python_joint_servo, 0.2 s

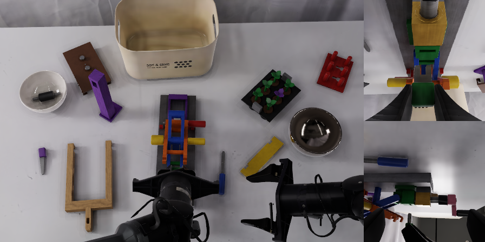R joints -15 90 -33 68 58 45, 249 -156 102, 19 76 -62, -98 21 -4, 84. L joints -65 104 -67 55 45 85, 307 -4 119, 67 -3 -74, 6 100 1, 21. Camera -3 -4 968, 45 -1 -89, -3 -100 0
right.servo_j([-0.254, 1.572, -0.577, 1.187, 1.008, 0.783])
right.gripper.move(0.084)
left.servo_j([-1.130, 1.816, -1.161, 0.953, 0.784, 1.484])
left.gripper.move(0.021)

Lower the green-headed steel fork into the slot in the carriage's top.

right.gripper.move(0.085)
left.servo_j([-1.133, 1.822, -1.158, 0.957, 0.787, 1.484])
left.gripper.move(0.000)
